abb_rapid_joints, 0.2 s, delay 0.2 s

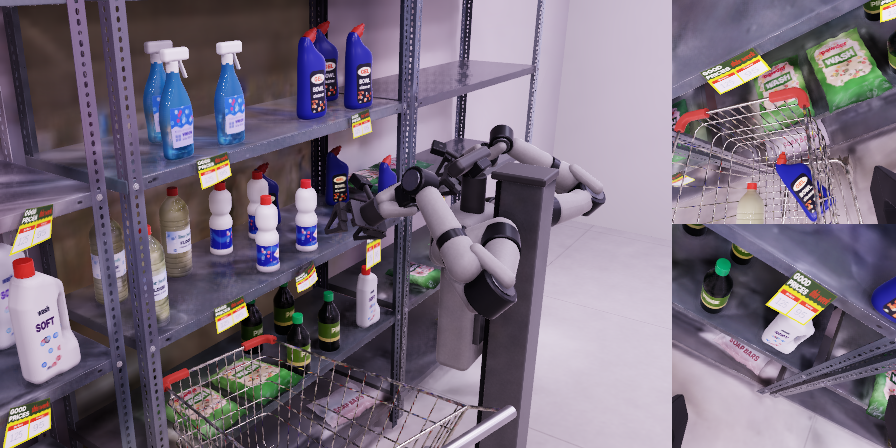R joints -161 116 -105 -142 93 77 1, 244 -250 208, 76 1 -65, 32 -87 36, 89. L joints -161 117 -103 -142 89 77 -2, 243 259 217, 78 1 -63, -30 -87 -38, 89. Torso joints 480. Base. Camera -587 1558 802, 51 -79 -34, -84 -55 0
T_ROB_R: MoveAbsJ [-160.8,115.6,-105.2,-141.8,92.8,76.7,1.0], vmax, fine, tool0;
T_ROB_R: g_MoveTo 89.4;
T_ROB_L: MoveAbsJ [-160.6,117.0,-103.4,-142.1,89.1,77.4,-2.1], vmax, fine, tool0;
T_ROB_L: g_MoveTo 89.3;
Set_torso [480.0];
Set_base [0.0,0.0,0.0];

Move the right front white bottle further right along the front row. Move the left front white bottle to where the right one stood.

Set_base [19.7,2.5,0.0];
